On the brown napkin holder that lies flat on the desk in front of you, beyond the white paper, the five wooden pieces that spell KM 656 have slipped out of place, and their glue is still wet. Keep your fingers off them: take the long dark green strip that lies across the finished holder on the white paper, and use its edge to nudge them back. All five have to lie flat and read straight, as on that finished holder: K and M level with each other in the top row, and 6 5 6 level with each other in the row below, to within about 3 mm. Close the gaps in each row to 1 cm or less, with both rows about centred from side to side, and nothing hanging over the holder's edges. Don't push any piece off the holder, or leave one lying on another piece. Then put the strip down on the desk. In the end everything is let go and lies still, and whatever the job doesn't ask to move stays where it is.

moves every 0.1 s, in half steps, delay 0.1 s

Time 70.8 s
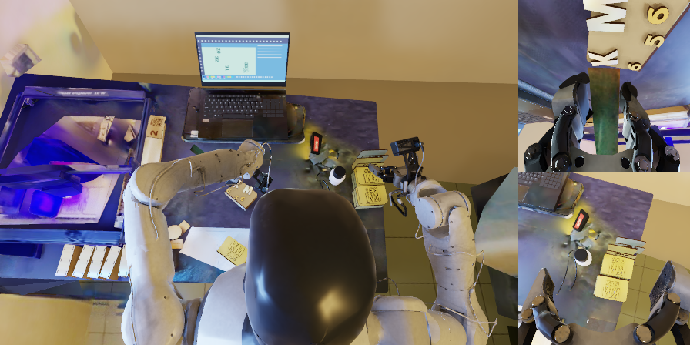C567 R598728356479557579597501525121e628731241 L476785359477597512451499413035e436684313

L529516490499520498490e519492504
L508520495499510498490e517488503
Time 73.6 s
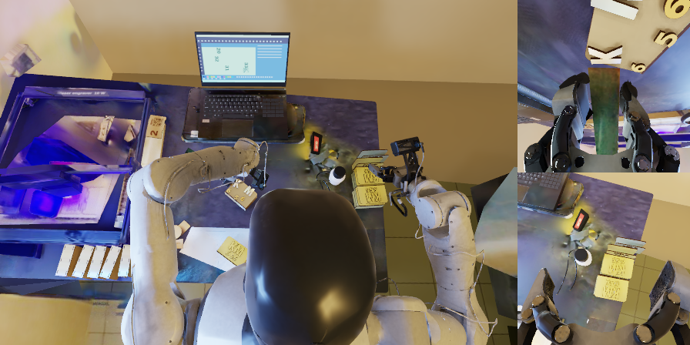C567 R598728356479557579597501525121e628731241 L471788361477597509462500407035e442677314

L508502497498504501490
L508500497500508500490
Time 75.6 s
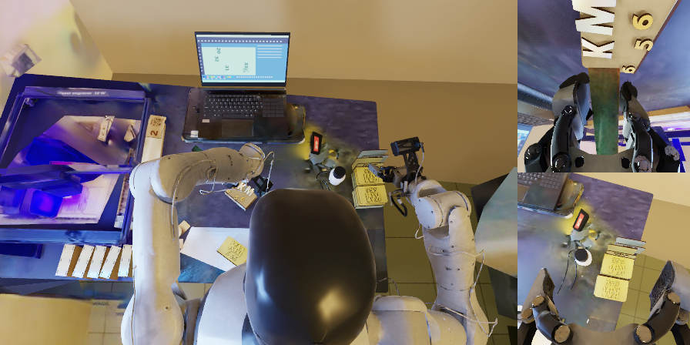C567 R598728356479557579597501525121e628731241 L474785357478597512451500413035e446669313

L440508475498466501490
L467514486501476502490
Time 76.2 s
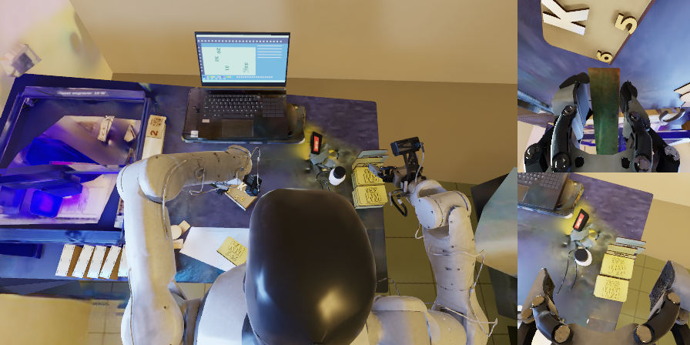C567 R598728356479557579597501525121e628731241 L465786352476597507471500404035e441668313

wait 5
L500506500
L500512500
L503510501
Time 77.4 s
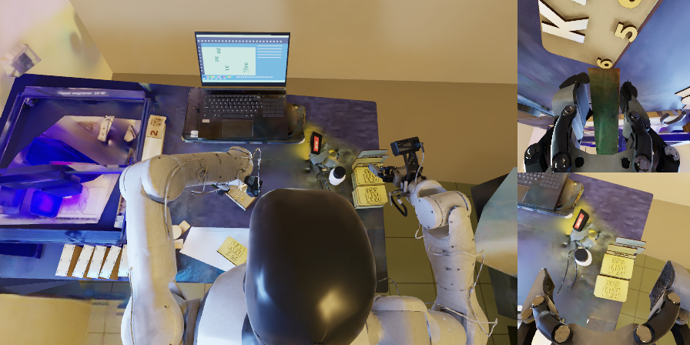C567 R598728356479557579597501525121e628731241 L466788352476597507470500405035e442669313

L512500497500512500490
L514500496500512500490
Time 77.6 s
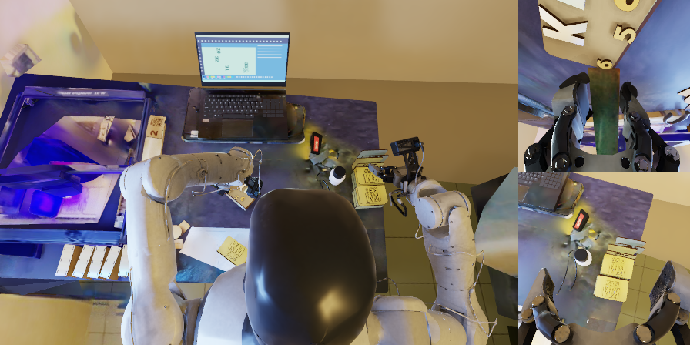C567 R598728356479557579597501525121e628731241 L466788352476597508468500405035e442669313

L513500494499510498490
L511500495499510498490
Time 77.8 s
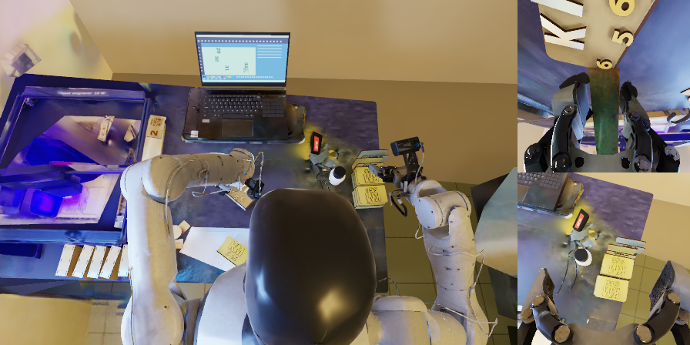C567 R598728356479557579597501525121e628731241 L467788352476597509463500407035e442669313

L511500495500512500490
L511500495500512500490
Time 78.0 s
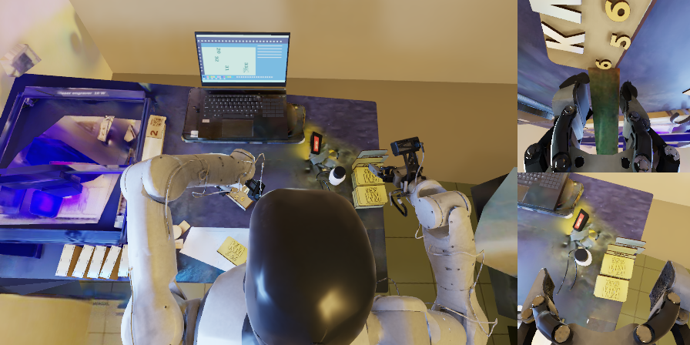C567 R598728356479557579597501525121e628731241 L468788352477597510460500408035e443669313

L513500494499510498490
L513500494499510498490
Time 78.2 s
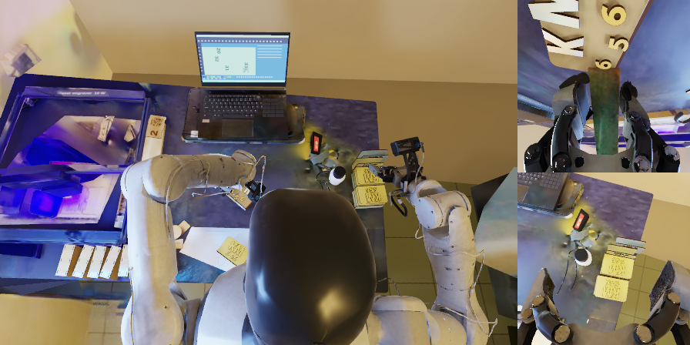C567 R598728356479557579597501525121e628731241 L469788352477597511457500410035e443669313

L511500495500512500490
L510500493500512500490
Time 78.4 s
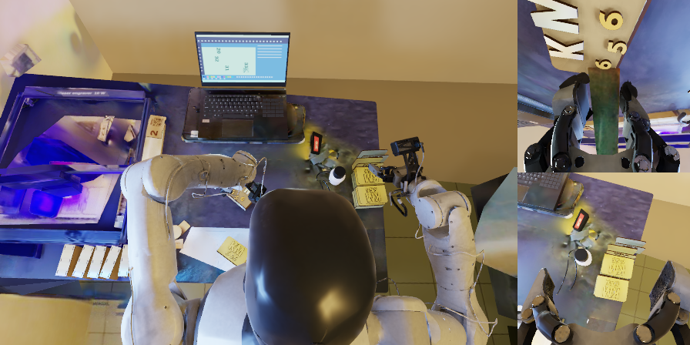C567 R598728356479557579597501525121e628731241 L470788352478597511453500412035e443669313

L512500492500510500490
L510500493498508501490
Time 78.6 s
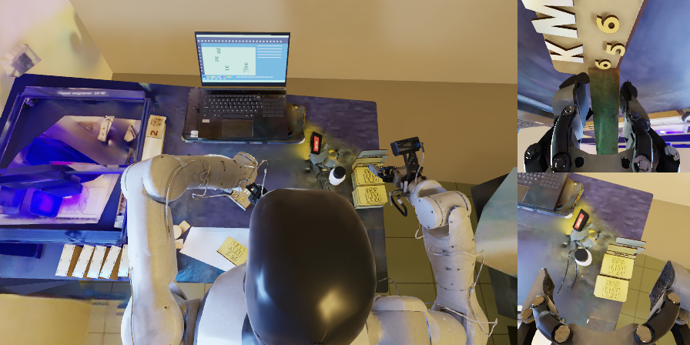C567 R598728356479557579597501525121e628731241 L471788352478597512450500413035e443668313

L508500495
L503492498e492498498
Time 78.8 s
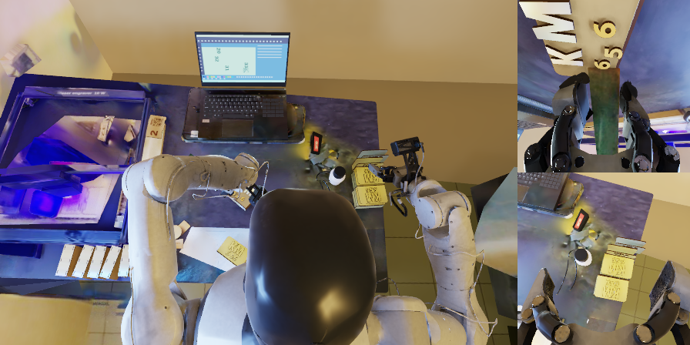C567 R598728356479557579597501525121e628731241 L471788351478597512448499414035e443668313

L500484500
L498486497501480497490
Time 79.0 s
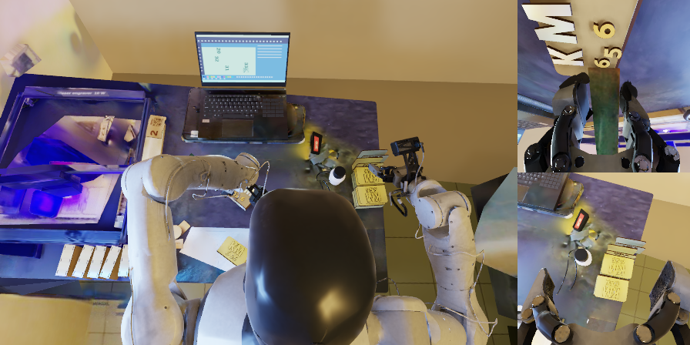C567 R598728356479557579597501525121e628731241 L472787351478597512448499415035e443668313

L497488492499460496490
L495490489500442493490
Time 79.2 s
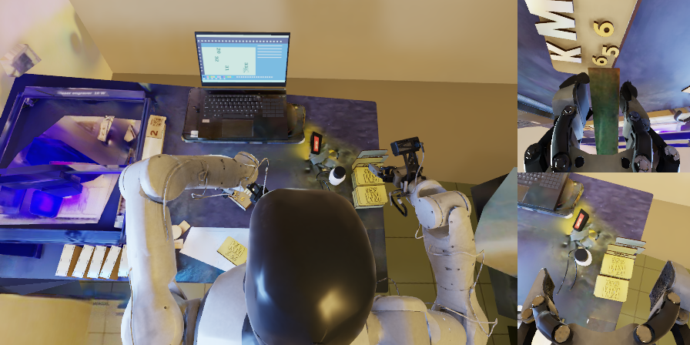C567 R598728356479557579597501525121e628731241 L471786349479597509457499410035e442668313

L495492484500428493490
L495496482500424493490e460520497
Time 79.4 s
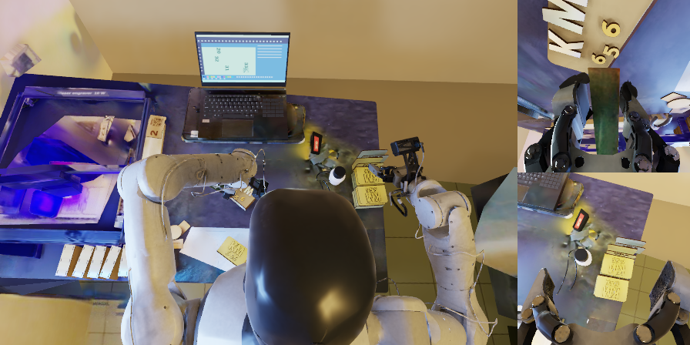C567 R598728356479557579597501525121e628731241 L471785347480598503481499402035e440668313

L497502478502426492490e449526495
L501506473502424489490
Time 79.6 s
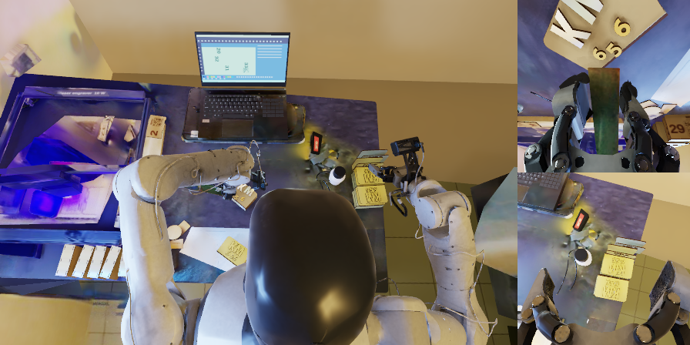C567 R598728356479557579597501525121e628731241 L470785346481598500502500400035e438669312

L503506472502426489490
L502510477503442493490
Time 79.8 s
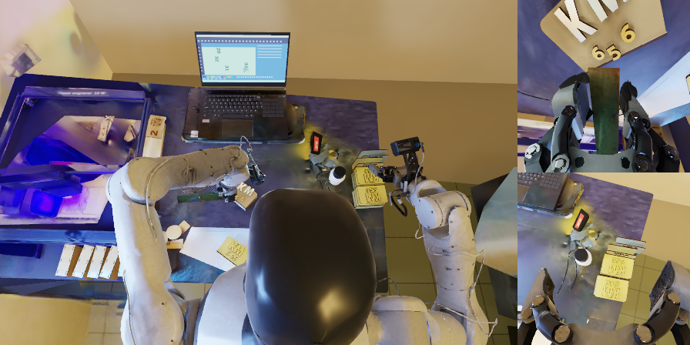C567 R598728356479557579597501525121e628731241 L471785342487599495537500407035e432672311

L502512484502458496490
L503508491501480497490e481518496
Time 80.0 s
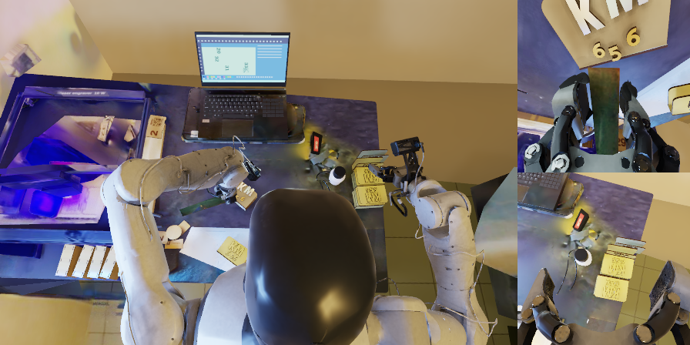C567 R598728356479557579597501525121e628731241 L471786341490599494555501416035e429673311

L502502496e486514497
L502500496
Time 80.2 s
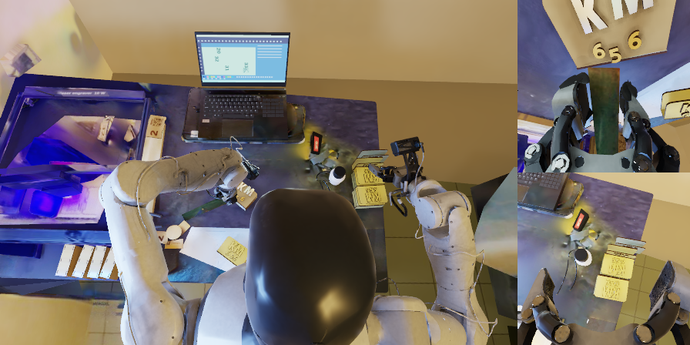C567 R598728356479557579597501525121e628731241 L471787340491599494559500420035e428675310

hold
hold
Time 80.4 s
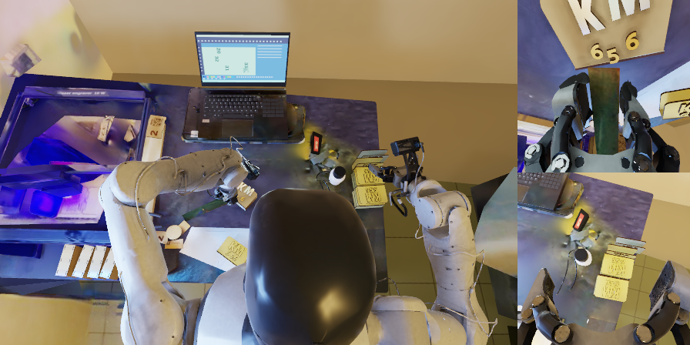C567 R598728356479557579597501525121e628731241 L471787340492599494559500420035e427675310

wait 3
L500506500
L498510501
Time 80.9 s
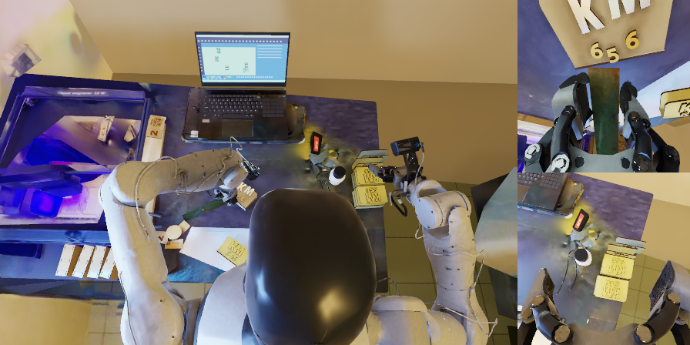C567 R598728356479557579597501525121e628731241 L471787340492599494559500419035e427675310

L502508503
L505506504
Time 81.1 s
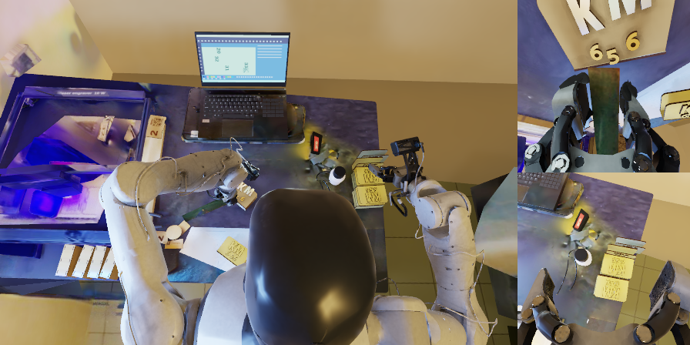C567 R598728356479557579597501525121e628731241 L471788340492599494559500420035e427676310

L508504505500494500490
L509502503500486500490
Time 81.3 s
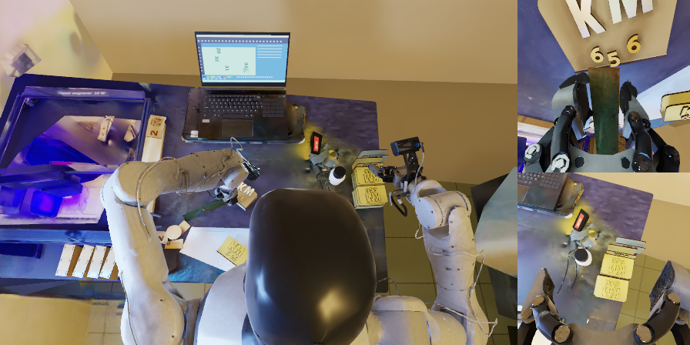C567 R598728356479557579597501525121e628731241 L471788340491599494559500420035e428676311

L509500503500482500490
L511500502500482500490
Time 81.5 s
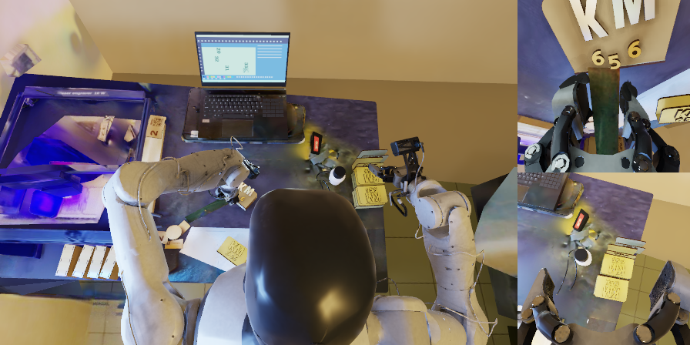C567 R598728356479557579597501525121e628731241 L472789340492599493565500424035e428677311

L512500504500482500490
L512500504500482500490
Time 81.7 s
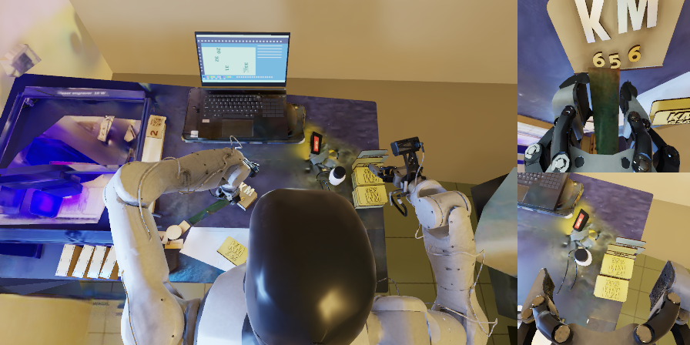C567 R598728356479557579597501525121e628731241 L473789340492599493570501428035e429678311

L508500505500486500490
L505500504500492500490
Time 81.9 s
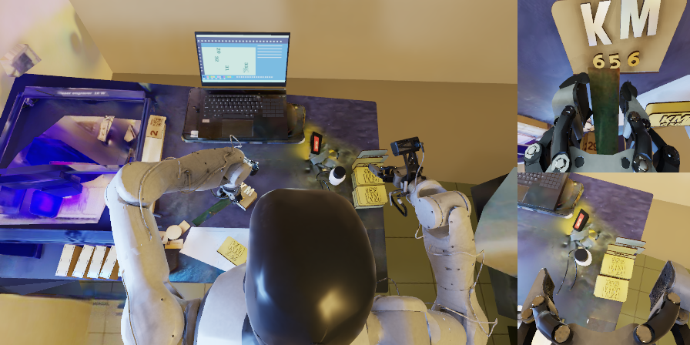C567 R598728356479557579597501525121e628731241 L474789341492599493573501432035e429678311

L503492501500500500490
L499484498
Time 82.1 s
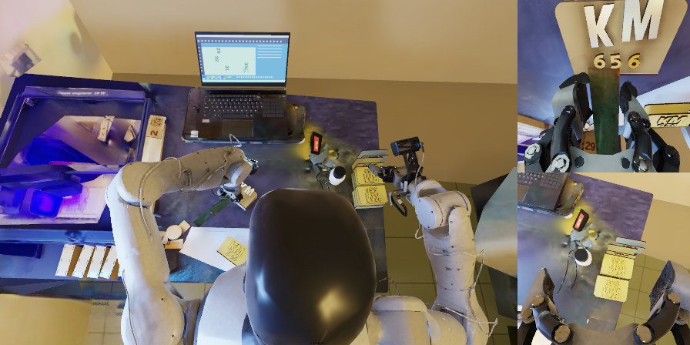C567 R598728356479557579597501525121e628731241 L475788341492599492575501434035e429678311

L508480505
L516480513
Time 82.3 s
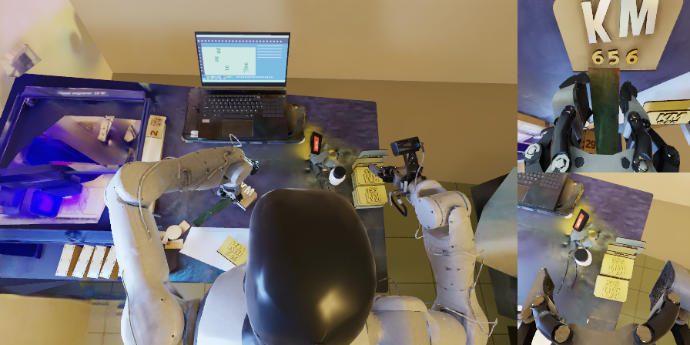C567 R598728356479557579597501525121e628731241 L475787341492599492575501434035e429677311

L542484528503498498490e522512507
L560488540e538522511
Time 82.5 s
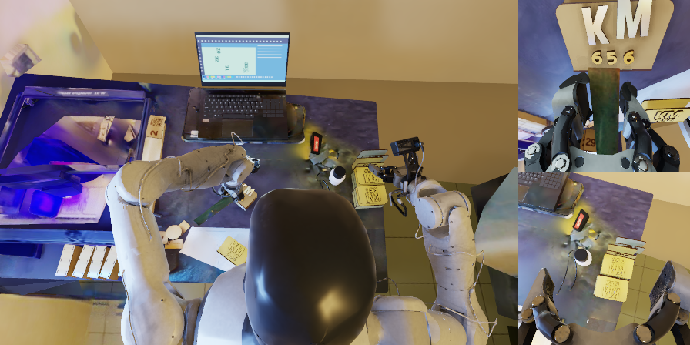C567 R598728356479557579597501525121e628731241 L477785342492599492575501434035e430677312

L568502539502498496490
L567510540502496496490
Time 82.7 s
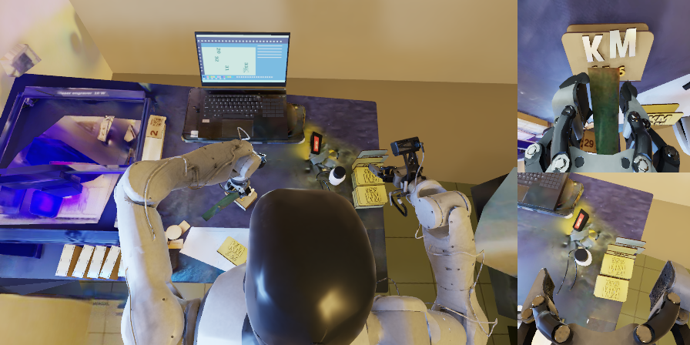C567 R598728356479557579597501525121e628731241 L483784346493600494575501434035e435680313

L545516528
L527518516
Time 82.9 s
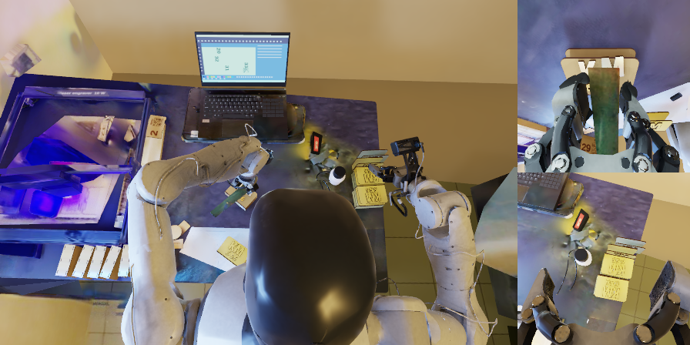C567 R598728356479557579597501525121e628731241 L489785350494600494576501435035e440682314

L510520505
L506518501
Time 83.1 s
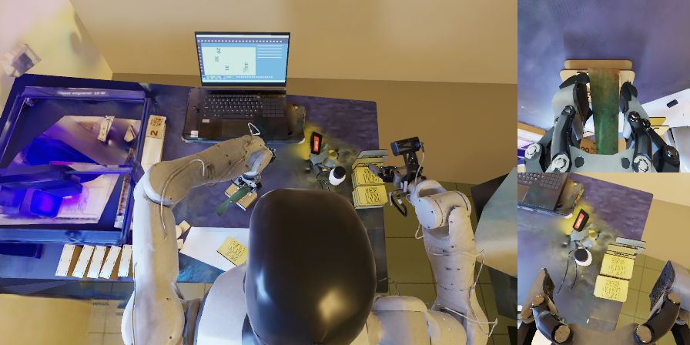C567 R598728356479557579597501525121e628731241 L491787351494600494577501436035e442684314

L499510498
L494504494
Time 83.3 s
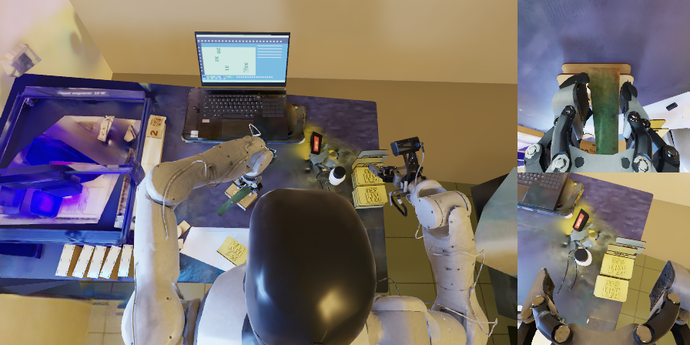C567 R598728356479557579597501525121e628731241 L492789351494600494577500436035e443685314

L491500494
L491500494
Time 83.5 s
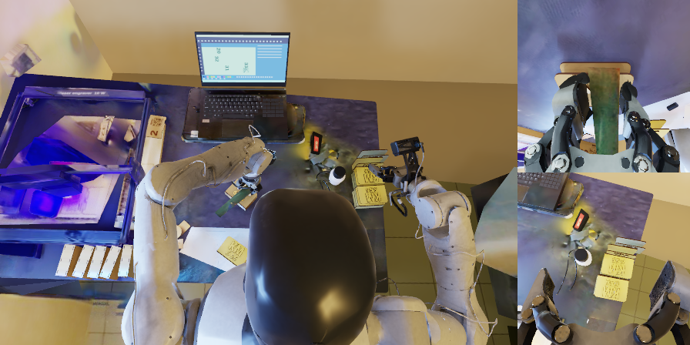C567 R598728356479557579597501525121e628731241 L491789350494600494577500436035e443685314

L492498495
L492498495
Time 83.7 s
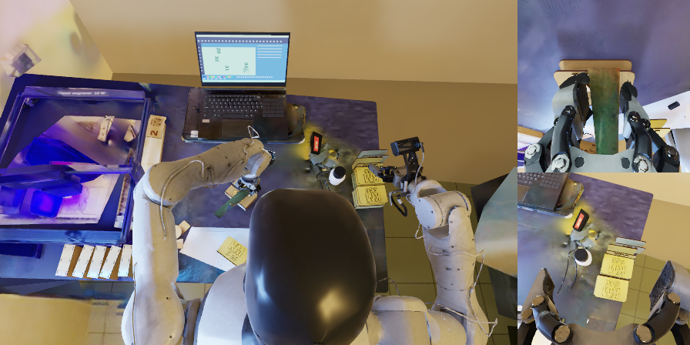C567 R598728356479557579597501525121e628731241 L490789349495600494577500436035e442685314

L492498495
L492500495500498500490
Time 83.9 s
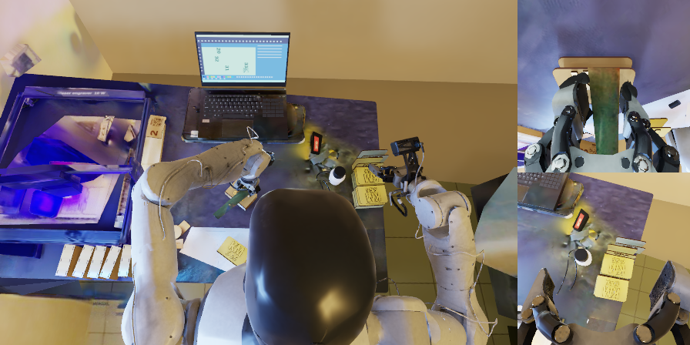C567 R598728356479557579597501525121e628731241 L490789349495600494577500436035e441685314

L492500495
L495500496
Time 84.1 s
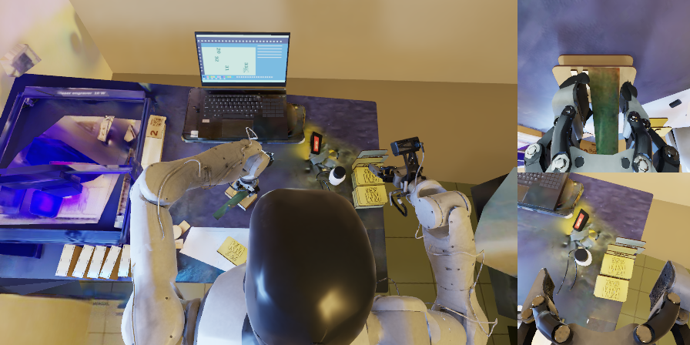C567 R598728356479557579597501525121e628731241 L489789348495600494577500436035e440684314

L499492498
L501484502
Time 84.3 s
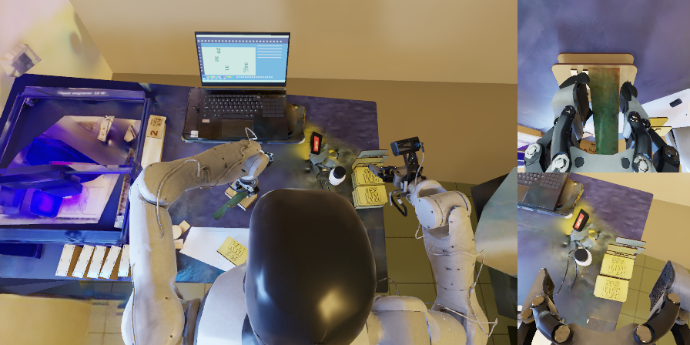C567 R598728356479557579597501525121e628731241 L489789348495600494577500436035e439684314

L492478498499504503490
L484476494498510504490
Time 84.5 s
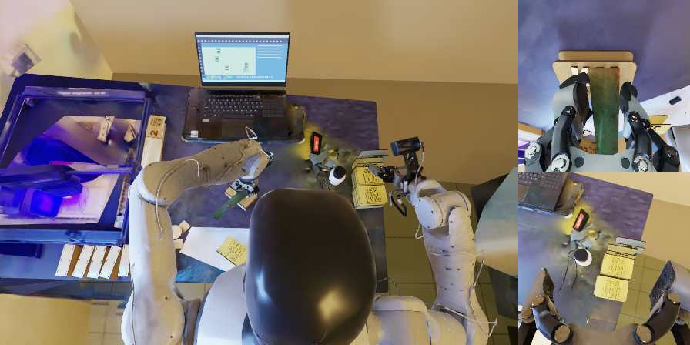C567 R598728356479557579597501525121e628731241 L489788348494600493577500436035e439684314

L457482478494516506490e470486494
L435486466491518508490e455484489
